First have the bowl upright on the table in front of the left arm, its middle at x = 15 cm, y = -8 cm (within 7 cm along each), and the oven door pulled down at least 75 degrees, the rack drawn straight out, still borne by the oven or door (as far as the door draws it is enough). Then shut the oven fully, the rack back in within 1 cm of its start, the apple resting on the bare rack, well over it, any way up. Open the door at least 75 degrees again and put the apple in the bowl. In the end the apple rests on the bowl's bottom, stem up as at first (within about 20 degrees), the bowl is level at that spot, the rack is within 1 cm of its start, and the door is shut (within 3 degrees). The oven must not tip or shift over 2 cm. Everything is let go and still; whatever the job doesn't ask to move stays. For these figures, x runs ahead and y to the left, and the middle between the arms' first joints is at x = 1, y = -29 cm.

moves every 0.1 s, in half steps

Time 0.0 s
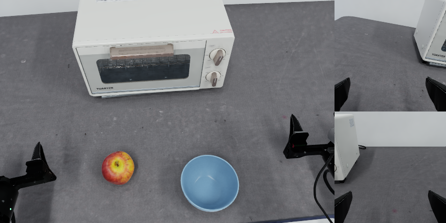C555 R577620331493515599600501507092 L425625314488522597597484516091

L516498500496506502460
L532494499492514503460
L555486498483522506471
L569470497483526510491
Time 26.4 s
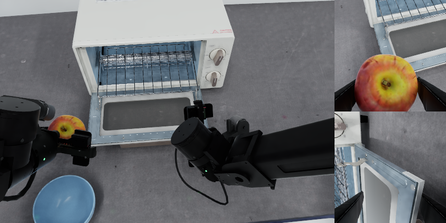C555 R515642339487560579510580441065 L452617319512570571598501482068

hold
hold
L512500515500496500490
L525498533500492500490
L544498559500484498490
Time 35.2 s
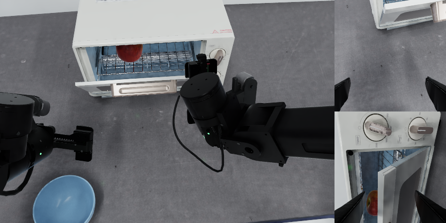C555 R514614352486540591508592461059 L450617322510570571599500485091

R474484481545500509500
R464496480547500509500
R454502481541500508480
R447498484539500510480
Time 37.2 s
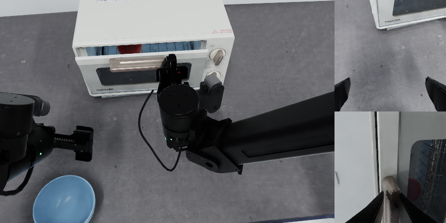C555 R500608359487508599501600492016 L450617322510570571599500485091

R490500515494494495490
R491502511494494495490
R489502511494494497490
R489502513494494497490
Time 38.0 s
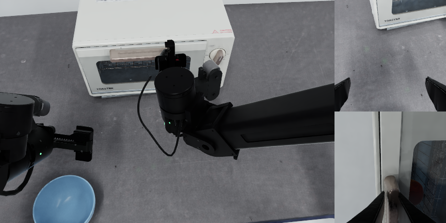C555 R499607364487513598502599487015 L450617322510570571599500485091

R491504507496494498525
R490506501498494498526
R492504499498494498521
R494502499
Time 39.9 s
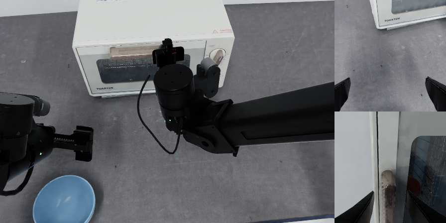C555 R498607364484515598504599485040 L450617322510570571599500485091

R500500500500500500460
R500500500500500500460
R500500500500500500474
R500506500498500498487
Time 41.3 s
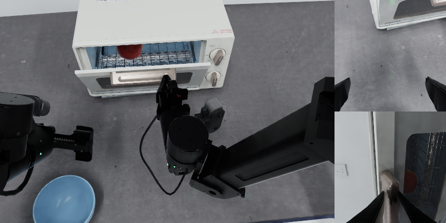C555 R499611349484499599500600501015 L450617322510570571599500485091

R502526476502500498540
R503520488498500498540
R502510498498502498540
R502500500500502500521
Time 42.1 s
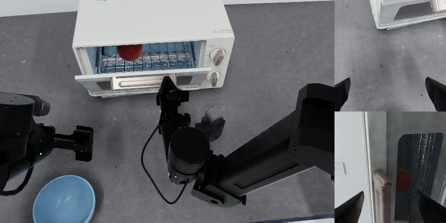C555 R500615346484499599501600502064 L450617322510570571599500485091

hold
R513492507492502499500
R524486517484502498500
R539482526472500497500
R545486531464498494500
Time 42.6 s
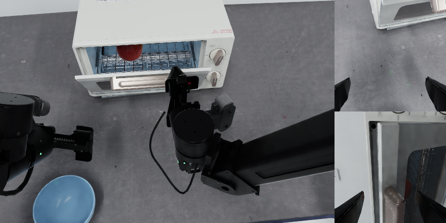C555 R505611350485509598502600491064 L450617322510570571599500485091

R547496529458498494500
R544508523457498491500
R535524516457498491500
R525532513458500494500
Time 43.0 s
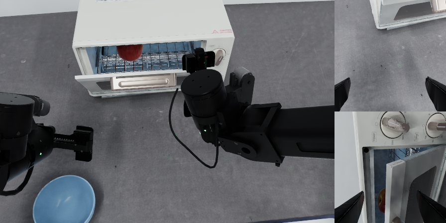C555 R513611355485534593507594466064 L450617322510570571599500485091

R513532507468500495500
R508522505478500498500
R503506494488500501462
R499492486494502501462
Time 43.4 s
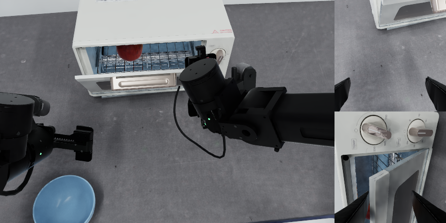C555 R514615355486547587509588454041 L450617322510570571599500485091

R499494474496502502475
R500508466496502500494
R504522460494502499500
R506530458
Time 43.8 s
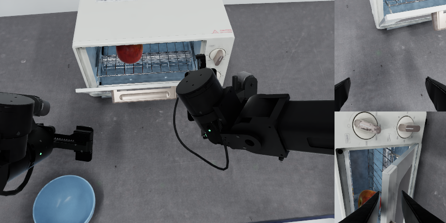C555 R514617348486550586510587451026 L450617322510570571599500485091

R506540458494502501500
R506544460492504501500
R505546468490504501520
R505550474490504499520
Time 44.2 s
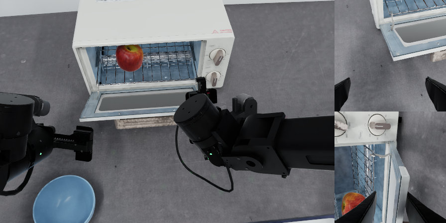C555 R515626341486555582511583446039 L450617322510570571599500485091

R503550486490504499528
R500542496494504501518
R498522502498504504510
R498514504
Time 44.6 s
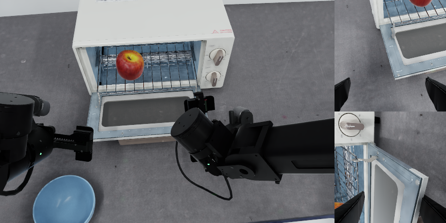C555 R516635338488561579513580441062 L450617322510570571599500485091

R497510508502502504500
R497512508
R497510508504502504500
R497500508506504505500
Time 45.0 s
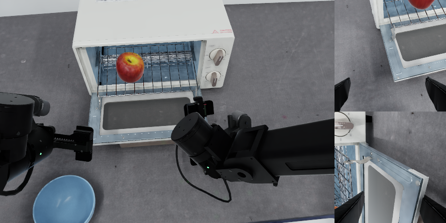C555 R516639338488562578513579440063 L450617322510570571599500485091

R497500508506504505500
R499500508506504505500
R499502508506504505500
R501506506
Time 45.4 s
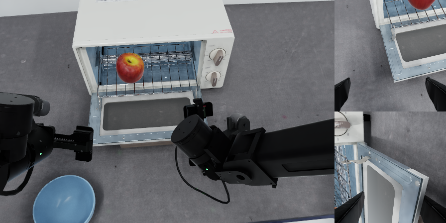C555 R515640339487561579512580441063 L450617322510570571599500485091

R502510504
R502508504
R502502504
R502496504
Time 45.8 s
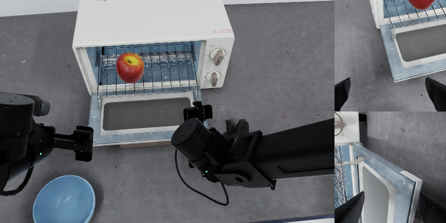C555 R515642338487560579512580441063 L450617322510570571599500485091

R502494504
R502496504
R502496504
R502494504
R502494504
R502494504
R502494504
R502494504
R502496504
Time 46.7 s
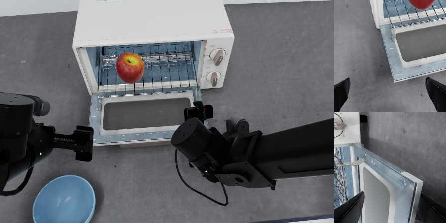C555 R515642339488560579511580441063 L450617322510570571599500485091

R500496502
hold
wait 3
L514500518500496500500
L531498535500492500500
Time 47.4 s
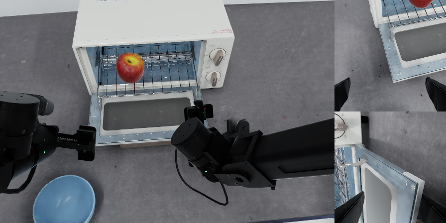C555 R515642339488559580510580442063 L452619323510571570599501485091

L552490564504484500500
L564484583506478499500
L571486592506476499500
L571486594504474496500
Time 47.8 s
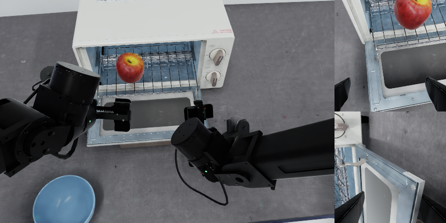C555 R515642339488559580510581442063 L465618338502571570600502495091

L567486589504474496500
L566488585504476498500
L546492561502482500500
L530496541502486500500
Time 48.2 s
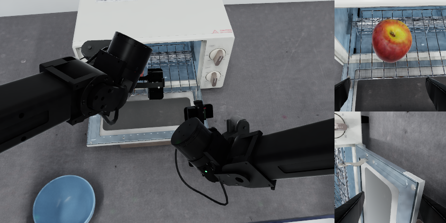C555 R515642339488559580510581442063 L477617352496570571600500506091

L510498519500490502500
L499500508500494502500
L496500502
L496498504
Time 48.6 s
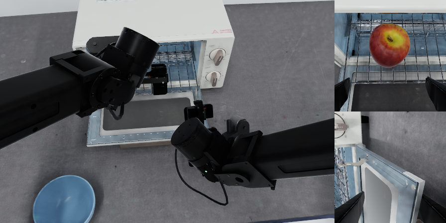C555 R515642339488559580510581442063 L478617353494571571600501508091

L496498502
hold
hold
hold
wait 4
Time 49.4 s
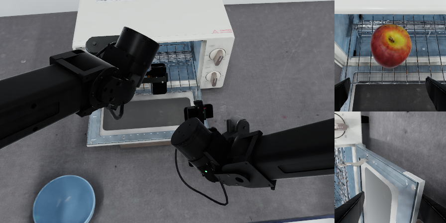C555 R515642339488559580510581442063 L478617353493570571600501509091

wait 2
L500506518
L500514536
L499520550
L500520554
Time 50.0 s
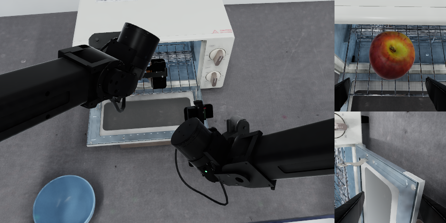C555 R515642339488559580510581442063 L477620360491571570599501511091

L502520555
L502520555
L503518547
L504514539
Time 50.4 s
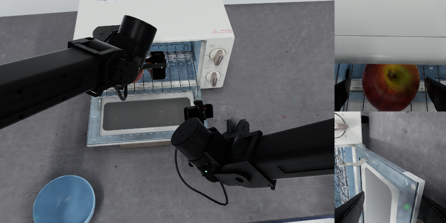C555 R515642339488559580510581442063 L477624369491571570599501511091

L506508523500504498460
L503504510500504498460
L504500502500502498460
L502500502500502500460
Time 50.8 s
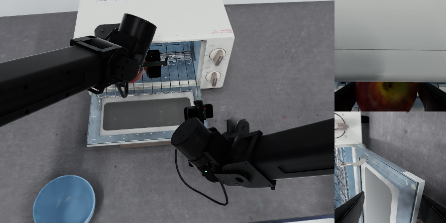C555 R515642339488559580510581442063 L477624371492571570599501510068

L500500502500502500460
L500500502500502500460
L501486490
L502470478
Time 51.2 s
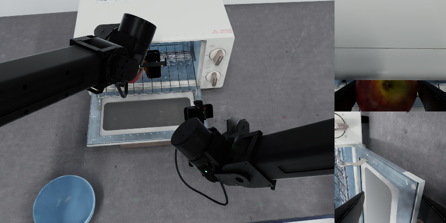C555 R515642339488559580510581442063 L477624370492571570600501510068

L505460450
L509458431
L499470409502502500490
L488480400500506500490
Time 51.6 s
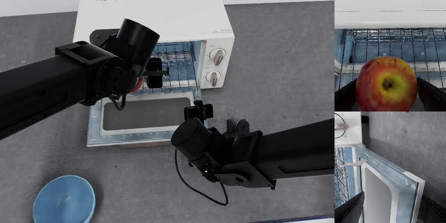C555 R515642339488559580510581442063 L478617355495571570600501506068

L471492396498514502490
L458500399498520502490
L454508397496524500490
L456510397494528499490
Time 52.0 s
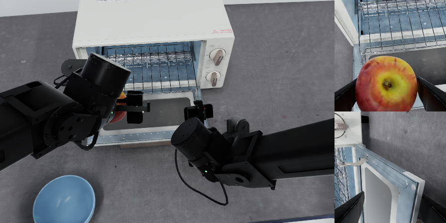C555 R515642339488559580510581442063 L470618335502573568600501495068

L454510397494528501490
L454512397494530501490
L454514397494530501490
L454514397494530501490
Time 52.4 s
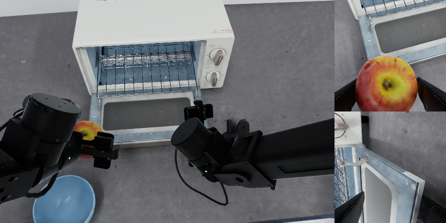C555 R515642339488559580510581442063 L460619315513576564598501479068

L457516395494530501490
L459520395494530501490
L467532412494524501490
L475542429496518502490
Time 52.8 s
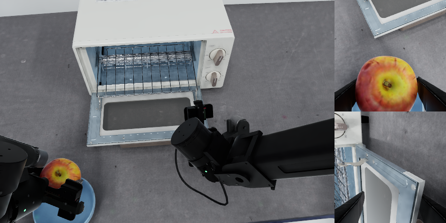C555 R515642339488559580510581442063 L452624298521578559594501466068

L487540452498512500490
L493534469500506498490
L499518488
L502504496
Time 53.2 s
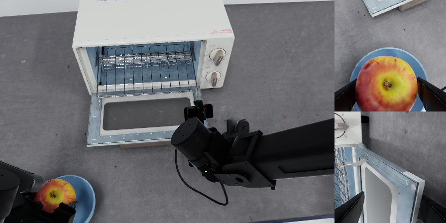C555 R515642339488559580510581442063 L449630292521580557593501463068

L506496503504504496490
L508496503504504496490
L508496503
L506498503
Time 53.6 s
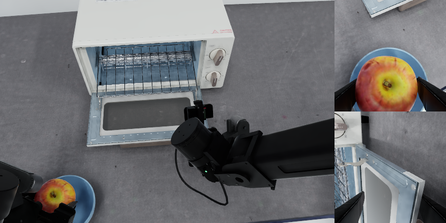C555 R515642339488559580510581442063 L449629292522579557593502463068

L506498503
L506496503
L508496503
L508496503
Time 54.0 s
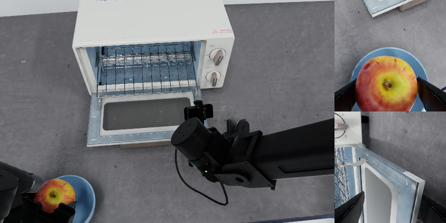C555 R515642339488559580510581442063 L449630292521579557593502463068

L508496503
L508496503
L508496503
L506496503
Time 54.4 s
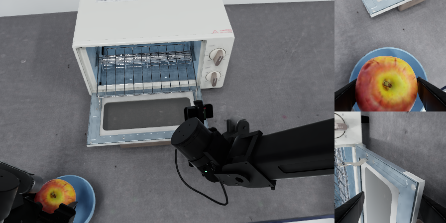C555 R515642339488559580510581442063 L450630292522579557593502462068

L506496503
L506496503
L506496503
L506496503
L506496503
L506496503
L506496503
L506496503
L504498502
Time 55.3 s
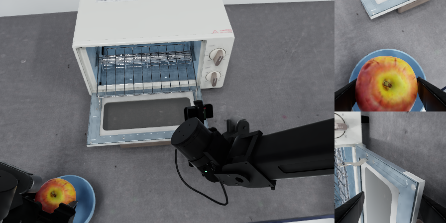C555 R515642339488559580510581442063 L450629292523578558593501462068

hold
hold
L502518502
L502534502
L500548502
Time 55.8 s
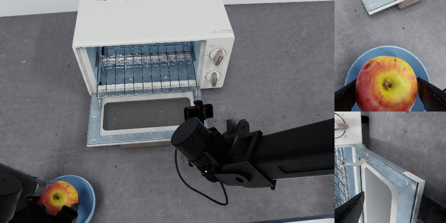C555 R515642339488559580510581442063 L450634292523579558593501462068

L501548506
L501538506
L502524504
L502516504
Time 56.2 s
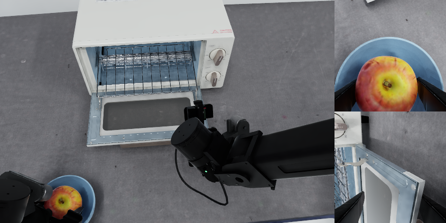C555 R515642339488559580510581442063 L450641293523578558593501462068

L502516502
L502510502500500500514
L502502500500500500508
L502502500500500500506
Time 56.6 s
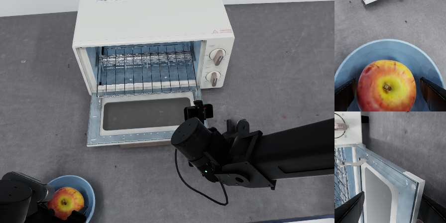C555 R515642339488559580510581442063 L450642294524577559592501462077

L499506494
L497506494
L497506494
L495486489
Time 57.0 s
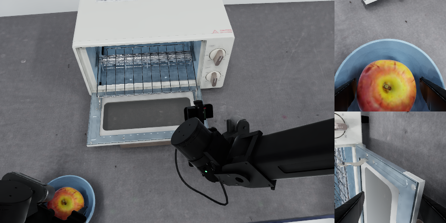C555 R515642339488559580510581442063 L450641293524577559592501461076

L494464483
L492442479496500500515
L489434475496498502515
L489426473496498502510
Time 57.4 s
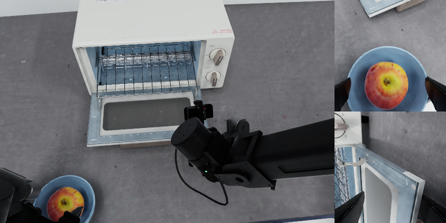C555 R515642339488559580510581442063 L450629291525576560592501461090

L487424472496498504500
L486440478494498503500
L488460483494498503500
L491484489494498501500
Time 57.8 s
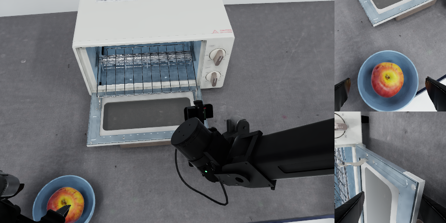C555 R515642339488559580510581442063 L448617288524577559592501462091

L495498491
L499504494
L501504494
L498504496
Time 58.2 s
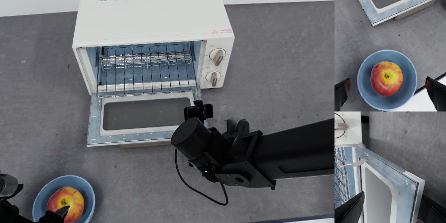C555 R515642339488559580510581442063 L448617288524577559592500461091

L496504496
L496502496
L498502496
L496504496
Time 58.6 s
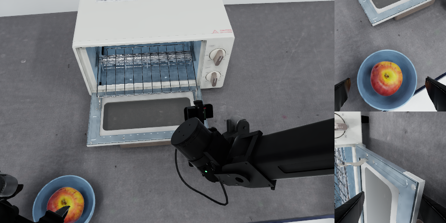C555 R515642339488559580510581442063 L448617288524577559592500461091

L496504498
L496504496
L498502496
L498504496
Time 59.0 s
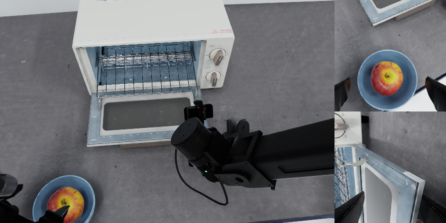C555 R515642339488559580510581442063 L448617288524577559592500461091

L496504496
L496504496
L498504496
L498504496
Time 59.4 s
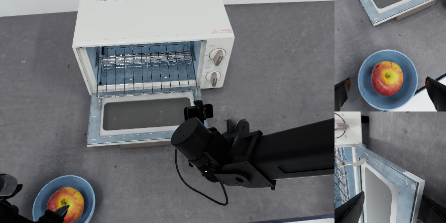C555 R515642339488559580510581442063 L448617288524577559592500462091

L498504496
L496504496
L496504496
L498504496
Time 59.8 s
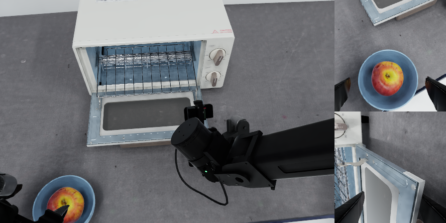C555 R515642339488559580510581442063 L448617288524577559593500462091

L498504496
L498502496
L498504496
L498504496
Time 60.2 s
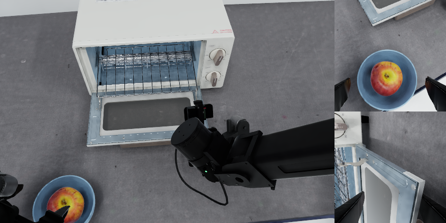C555 R515642339488559580510581442063 L448617288525577559592500461091

L496504498
L496504498
L496504496
L498504496
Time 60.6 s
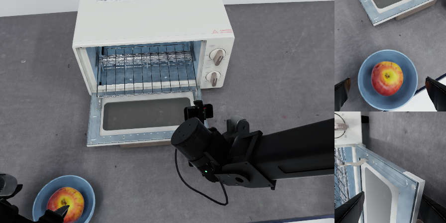C555 R515642339488559580510581442063 L448617288524577559592500462091

L498504496
R500488500 L498502496
R500474502 L498504496
R500466502 L498504496
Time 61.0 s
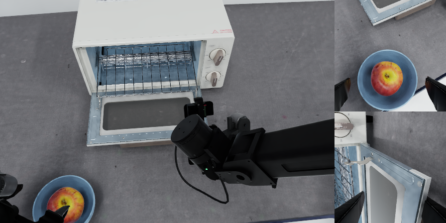C555 R515639339487559580510581442063 L448617288524577559592500462091

R502468500 L496504496
R501454506 L496504496
R501444508506500501500 L498504496
R500428518510500501500 L498504496
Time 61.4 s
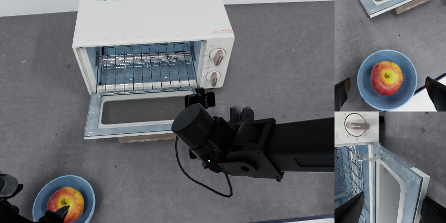C555 R515631340487559580511581442063 L448617288524577559592500461091

R500418524512502501500 L496504496
R498412538516502502500 L496504498
R499412546518502502500 L496504496
R498420554518502502500 L498504496
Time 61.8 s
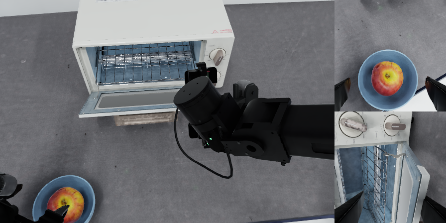C555 R514617346486553584509585448063 L448617288524577559592500462091

R498424558520502502500 L498504496
R496436562518502502500 L496504496
R496446562516500502500 L496504496
R496460558512500501500 L498504496
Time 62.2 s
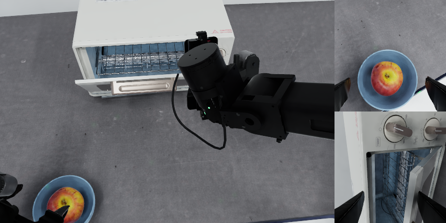C555 R514606357487544589508590456063 L448617288524577559592500461091

R494468554510498501500 L498504496
R492476554508498501500 L496504498
R490480555508498501500 L496504498
R491486549506498501500 L496502496
